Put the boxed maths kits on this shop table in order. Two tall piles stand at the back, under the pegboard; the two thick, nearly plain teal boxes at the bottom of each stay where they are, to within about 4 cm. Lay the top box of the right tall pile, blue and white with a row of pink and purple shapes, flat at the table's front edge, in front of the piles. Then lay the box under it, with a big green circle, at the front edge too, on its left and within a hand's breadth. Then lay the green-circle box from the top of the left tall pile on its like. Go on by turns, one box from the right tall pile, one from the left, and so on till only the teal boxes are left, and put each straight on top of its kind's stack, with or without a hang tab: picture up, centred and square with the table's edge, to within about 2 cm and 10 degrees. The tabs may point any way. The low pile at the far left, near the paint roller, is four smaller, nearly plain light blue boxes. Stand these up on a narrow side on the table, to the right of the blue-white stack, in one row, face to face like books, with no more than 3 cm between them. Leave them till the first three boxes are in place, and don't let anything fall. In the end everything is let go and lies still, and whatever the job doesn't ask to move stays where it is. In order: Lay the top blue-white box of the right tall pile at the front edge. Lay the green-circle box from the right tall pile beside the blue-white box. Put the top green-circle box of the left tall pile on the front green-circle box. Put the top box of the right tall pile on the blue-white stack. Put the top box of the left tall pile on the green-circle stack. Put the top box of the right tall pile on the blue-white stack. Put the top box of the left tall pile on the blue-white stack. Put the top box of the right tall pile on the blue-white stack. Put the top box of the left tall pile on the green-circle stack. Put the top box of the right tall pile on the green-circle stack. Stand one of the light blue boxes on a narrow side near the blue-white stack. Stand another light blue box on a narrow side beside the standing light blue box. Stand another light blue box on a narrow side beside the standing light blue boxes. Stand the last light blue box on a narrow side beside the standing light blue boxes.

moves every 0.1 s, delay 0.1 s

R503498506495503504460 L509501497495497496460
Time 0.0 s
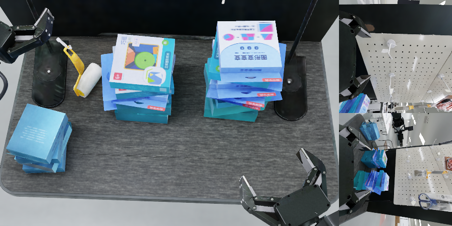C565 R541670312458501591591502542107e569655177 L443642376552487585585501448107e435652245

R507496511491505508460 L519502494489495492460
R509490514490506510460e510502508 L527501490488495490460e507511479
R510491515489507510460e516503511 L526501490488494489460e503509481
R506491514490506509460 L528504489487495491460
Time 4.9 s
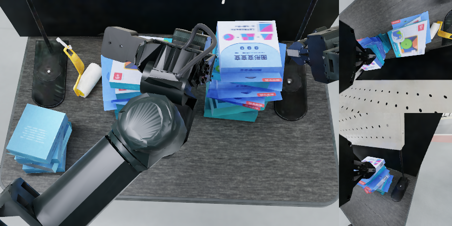C565 R559666361471576558523565427000e586648247 L517667361529576558522436573000e452641263

R506517522 L510514524
R503511513 L507510514
R501509504 L503508504e499491508
R497512501 L503512500e496493506
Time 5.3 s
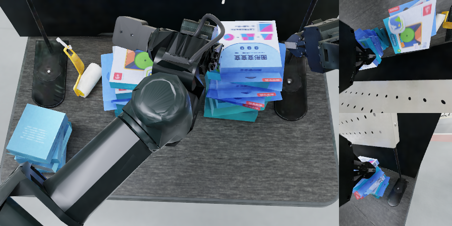C565 R561671368471576558523564427000e588643252 L521672368528576558522436573000e456636267

R494510499 L503509501
R492506498 L506504500
R491502499 L510500500
R491501500e502499500 L509500500e503491507
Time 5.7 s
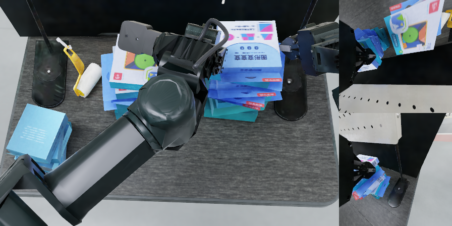C565 R558674368471576558524564427000e587644252 L522674368528576559523436573000e456634269

R494498499e505498500 L507497500e498490508
R496494499 L504493499
R496484499 L504484499
R496477500 L504477499
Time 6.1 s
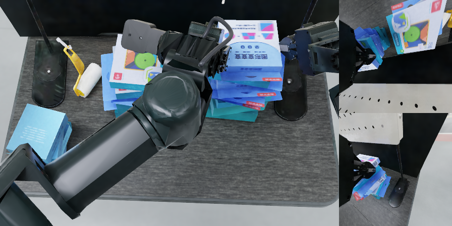C565 R558673368472577557524563426000e588643252 L523673368527577558522436574000e455632271

R496482501 L505482500
R496492501 L505492500e498494504
R496499499 L504499498e498496503
R496499499 L504498498
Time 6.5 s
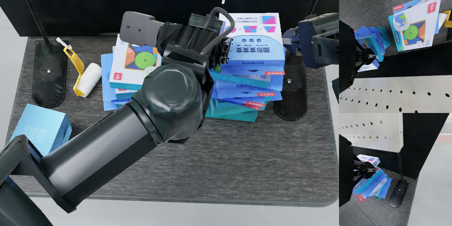C565 R558668368472577558524564427000e588643253 L523669368527576559522436574000e454630272

R496499499 L505498498
R497499499 L505498499
R497499500 L505499498
R497499500 L504499498
R497500499 L504499498
R497500499 L504499498
R497500500 L504499498
R497500500 L504499498
R497500499 L504499498
R495499485 L502498484
R493498470 L500498469
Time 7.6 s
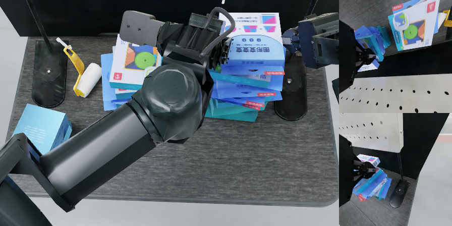C565 R557667367472577558523564427000e588643252 L523668367527576559522436573000e453630272

R493500470 L501501469
R493500470 L501501468
R493498466 L500499464e481508492
R493499465501500500500 L500500462500503500500e480507492
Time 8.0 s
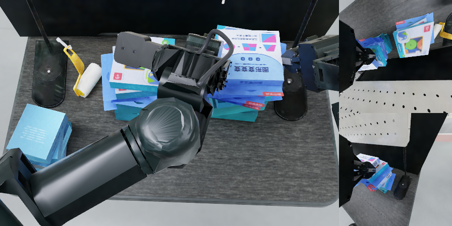C565 R556667355472577558523564427000e590649242 L521667356527576559522435573000e447635268

R492500465 L499502462500503501500
R491501463e511507471 L499504462
R492502463e513504471 L499505462
R491508465500499500500 L498510463499502500500
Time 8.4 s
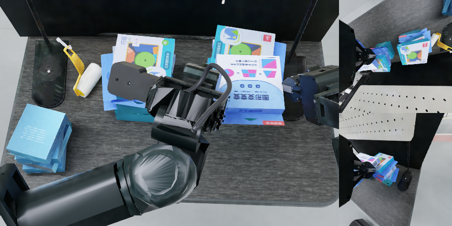C565 R554667340473576559522564427000e593653230 L520667341527576559523435573000e440638265

R490514465 L497516464
R491515466499500500500 L498517465499503500500
R492522473 L498524472
R491528479 L498531478
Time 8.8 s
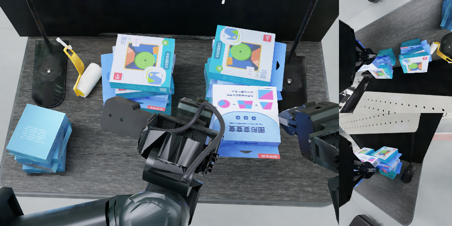C565 R552672328474576559522564426000e594655218 L518672329528576559524435572000e435643259

R491532480500500500500 L498534479
R492534485 L498535484
R492536490e499501488 L498537490499502500500
R492537492 L498538492
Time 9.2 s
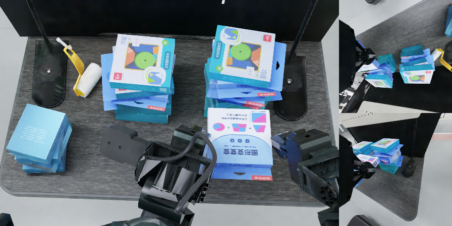C565 R551684322474576560521565427000e594656209 L516684323529576559524435572000e433647252

R492537494499499500500 L498538494
R492538496 L499539497
R493538498 L499538498499502500500
R493537499499500500500 L499536499
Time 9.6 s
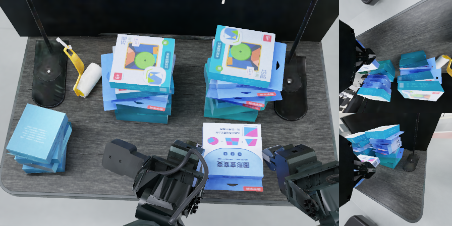C565 R549699321474576560520565427000e592657207 L515700323530576558525435572000e432650247

R493537500 L499536501
R494533501 L500533501
R495531502 L501531501
R494531503 L500531502
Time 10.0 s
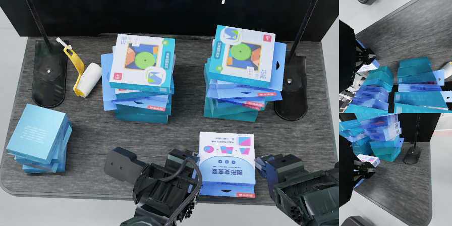C565 R548713322475576560519565426000e589658208 L514714324530576558526435572000e434652244

R495525501 L501524500
R496517499 L501517499
R497511500 L503511499
R496509499 L502509498
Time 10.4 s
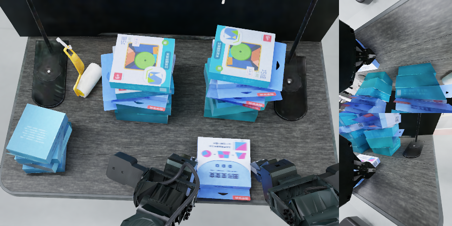C565 R548722323475576560519564426000e588658210 L514722325530576557526436572000e437653244

R500504499 L498505498
R504501499 L495502499
R507499499 L492499499
R511497500 L489498500
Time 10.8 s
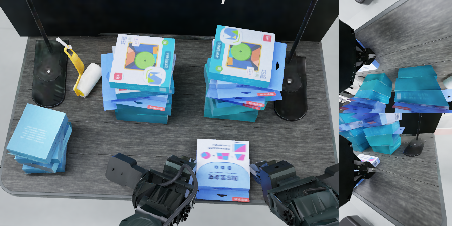C565 R548723322474576559520564426000e588658210 L513724324531576557526435572000e436653243

R511483500 L488485501
R510470501 L489472501
R508479502 L493479503
R506494502 L494494503
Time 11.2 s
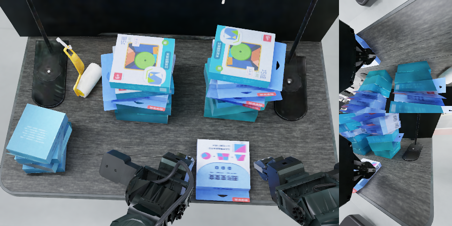C565 R550716322473576559520565426000e590657209 L512716324532576557527436572000e432652243

R505502499 L493502501
R505501500 L493502501
R505501500 L494502501
R505501501 L494502501
R504501501 L496502501
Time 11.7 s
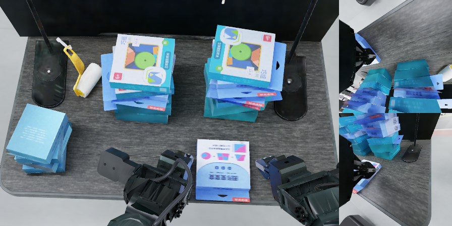C565 R550715322473576559520565426000e591657209 L511715324531576557526435572000e431652243

R503501500 L497502501
R502500500 L498501500
hold
hold
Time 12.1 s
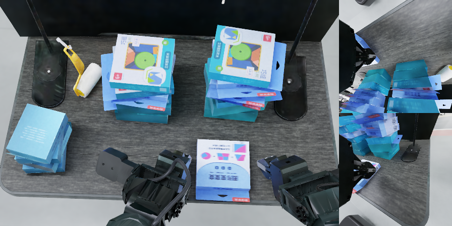C565 R551715322474576559520564426000e591657209 L510716324531576557526436572000e431652244

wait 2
R501481506 L501481506
R501463511 L501463513500501500500
R502450520501501500500 L502450524501503500500
R503449522 L501448529501504500500
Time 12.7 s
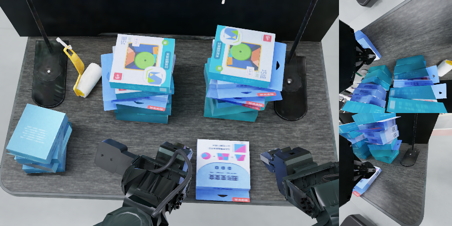C565 R552707324475577558521563425000e592657211 L510707327531577555528437572000e430649247

R504450526502502501500 L503449535502505499500
R505453528502502501500 L503452538502505499500e501484522
R505457531502502501500 L502456542502504500500e506484523
R507459534502502500500 L505458544501504500500
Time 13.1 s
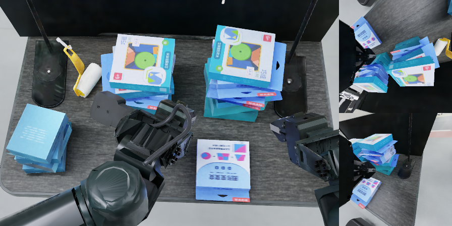C565 R554688334476577559519563425000e592656220 L511689340535577553533437570000e429643256

R509464537501502500500 L507462547501504500500
R509467540 L507464550502504499500
R507478533 L506476539
R505489523500501500500 L503485527
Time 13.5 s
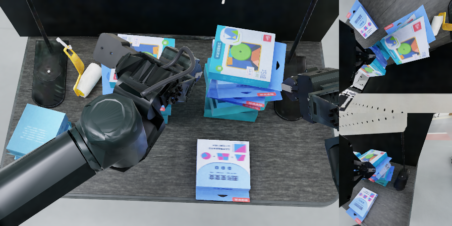C565 R558674349478576561517564425000e591652233 L514676357539577551537436567000e434635267

R502496515 L505493517
R500496512 L504495514
R499497509 L503495511500501500500
R499498508 L502496509
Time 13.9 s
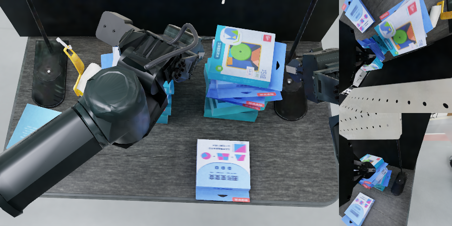C565 R560672355479577561516564425000e591650240 L515673364539576552538436567000e438631271

R498498507 L502495509
R499498507 L503496508
R499498507 L503496507
R498498506 L503496507
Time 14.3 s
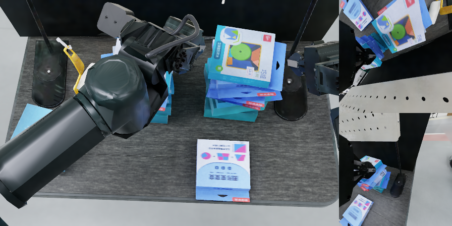C565 R561671358479577561516564425000e591649242 L516672367539577551538436567000e440629273

R497499504 L503497505
R497500501 L502498502
R497500500
R497500500 Le498496502
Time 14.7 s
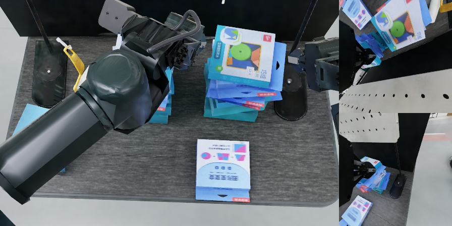C565 R561671359479577561516564425000e590648244 L516672368539577551538436567000e441628273

R497500500 Le498496502
R497500500 L499498501
R498500500
hold
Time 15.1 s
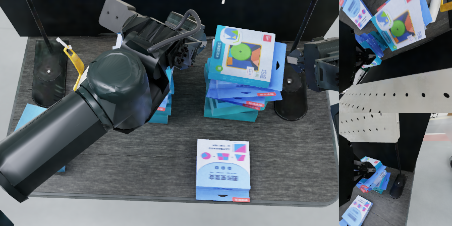C565 R561671359479577560516564425000e590648244 L516671369539576551538436566000e441627274

hold
hold
hold
hold
